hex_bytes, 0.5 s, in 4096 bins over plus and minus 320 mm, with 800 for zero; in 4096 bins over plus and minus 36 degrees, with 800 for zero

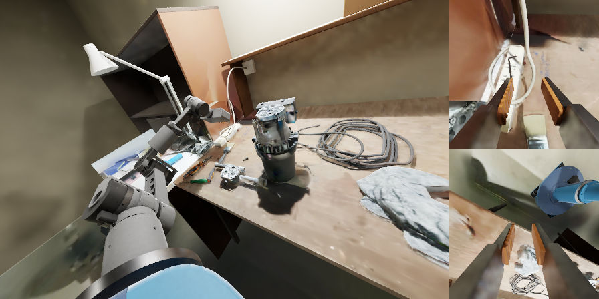R 311 199 -155, 0 100 0, -99 0 13, 20. L -96 304 820, 32 68 66, 88 4 -47, 31. Base. Head 57 42. Camera 441, -17 50 85, 95 32 0

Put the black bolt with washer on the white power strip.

800800800800800800B664EFAF36FC3EF4B1D558CD800800800800800
